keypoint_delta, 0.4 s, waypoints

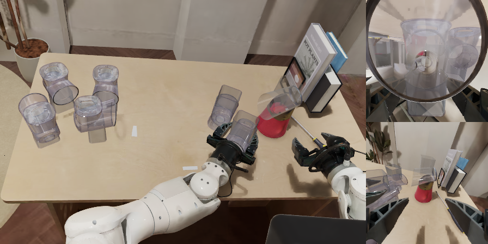R 464 683 538, -11 37 92, 97 -18 18, 85. L 290 733 588, 51 -3 86, -85 9 52, 69. Camera 851, 11 77 63, 99 -14 0

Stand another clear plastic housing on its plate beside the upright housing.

R500500500 L506511504538489477468506517
